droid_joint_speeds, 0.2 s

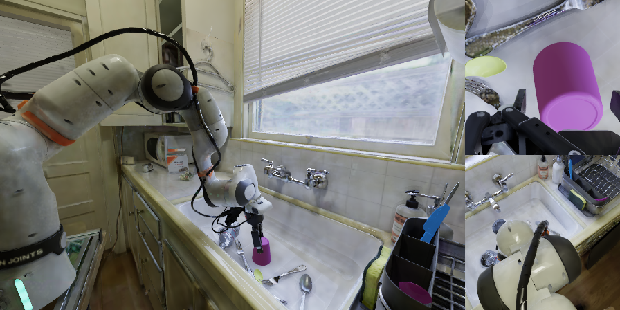R joints 4 51 -3 -106 -31 166 69, 647 21 61, 18 -15 -97, 61 80 -1, 84. Camera 240 -533 566, 44 88 -18, 90 -44 0

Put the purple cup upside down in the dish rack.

[-0.01, 0.02, 0.01, 0.03, -0.01, 0.00, 0.00, 0.05]
